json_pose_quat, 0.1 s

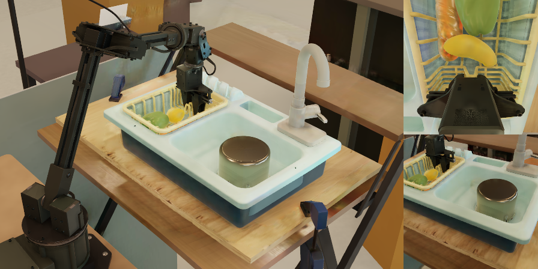R 392 133 68, 0 -1 -100, -4 100 -1, 21. Camera -275 -656 665, 55 63 -54, 76 -65 1
{"arm": {"position": [0.392, 0.133, 0.068], "rotation": [0.003, 0.019, -1.000, 0.004], "gripper": 0.021}}

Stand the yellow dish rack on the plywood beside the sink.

{"arm": {"position": [0.392, 0.134, 0.075], "rotation": [-0.006, 0.020, -1.000, 0.001], "gripper": 0.000}}
